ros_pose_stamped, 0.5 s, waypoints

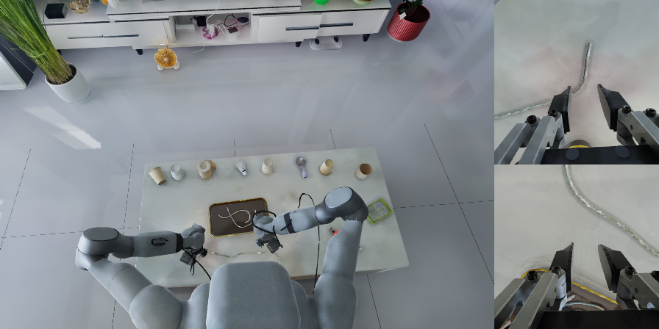R 304 -96 52, 0 -1 -100, -58 81 -1, 30. L 267 220 46, 0 1 -100, 48 88 1, 29. Camera 41 12 1477, 44 -2 -90, -3 -100 1
right_pose: {position: {x: 0.3042, y: -0.0960, z: 0.0523}, orientation: {x: 0.305, y: -0.952, z: 0.003, w: 0.001}}
right_gripper: {position: 0.0297}
left_pose: {position: {x: 0.2669, y: 0.2204, z: 0.0464}, orientation: {x: -0.246, y: -0.969, z: -0.004, w: 0.003}}
left_gripper: {position: 0.0293}

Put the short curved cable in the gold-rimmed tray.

right_pose: {position: {x: 0.2448, y: -0.1655, z: 0.0442}, orientation: {x: 0.310, y: -0.951, z: -0.003, w: -0.003}}
right_gripper: {position: 0.0299}
left_pose: {position: {x: 0.2602, y: 0.2258, z: 0.0428}, orientation: {x: -0.324, y: -0.946, z: -0.001, w: 0.000}}
left_gripper: {position: 0.0299}
